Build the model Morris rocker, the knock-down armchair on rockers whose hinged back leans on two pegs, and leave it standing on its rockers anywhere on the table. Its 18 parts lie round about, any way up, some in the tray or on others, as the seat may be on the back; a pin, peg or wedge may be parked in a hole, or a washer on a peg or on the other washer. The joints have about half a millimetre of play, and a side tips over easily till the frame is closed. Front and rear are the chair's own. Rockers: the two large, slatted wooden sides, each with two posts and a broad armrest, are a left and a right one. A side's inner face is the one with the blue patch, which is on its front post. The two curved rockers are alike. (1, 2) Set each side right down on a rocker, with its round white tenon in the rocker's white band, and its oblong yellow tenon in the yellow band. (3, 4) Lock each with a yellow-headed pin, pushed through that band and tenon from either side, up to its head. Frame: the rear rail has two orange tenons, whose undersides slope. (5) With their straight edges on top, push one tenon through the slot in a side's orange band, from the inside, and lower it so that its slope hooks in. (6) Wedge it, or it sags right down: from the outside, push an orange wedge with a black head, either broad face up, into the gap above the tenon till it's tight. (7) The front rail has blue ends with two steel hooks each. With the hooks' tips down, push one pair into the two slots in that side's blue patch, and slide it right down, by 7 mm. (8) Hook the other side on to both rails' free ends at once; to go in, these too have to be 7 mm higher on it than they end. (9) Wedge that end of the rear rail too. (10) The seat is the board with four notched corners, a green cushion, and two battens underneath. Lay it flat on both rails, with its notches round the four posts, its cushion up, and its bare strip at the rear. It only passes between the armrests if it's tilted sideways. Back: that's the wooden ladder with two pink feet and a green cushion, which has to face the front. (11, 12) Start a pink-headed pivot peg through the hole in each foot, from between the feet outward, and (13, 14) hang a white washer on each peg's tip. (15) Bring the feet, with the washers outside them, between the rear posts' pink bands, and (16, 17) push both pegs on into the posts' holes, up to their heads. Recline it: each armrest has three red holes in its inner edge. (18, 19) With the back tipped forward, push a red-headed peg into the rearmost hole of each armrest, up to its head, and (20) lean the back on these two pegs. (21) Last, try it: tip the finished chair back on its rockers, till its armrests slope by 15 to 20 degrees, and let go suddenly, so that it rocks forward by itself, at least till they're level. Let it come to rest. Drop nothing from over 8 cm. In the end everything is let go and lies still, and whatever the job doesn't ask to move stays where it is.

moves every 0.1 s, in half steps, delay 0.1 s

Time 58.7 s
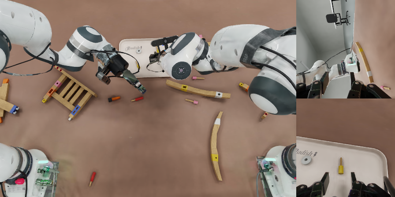C570 R510751401483574565597500525042e580624309 L492716335570514430504597524040e390616325

R490518520
R490520522
R490520520
R492516516
R494516516
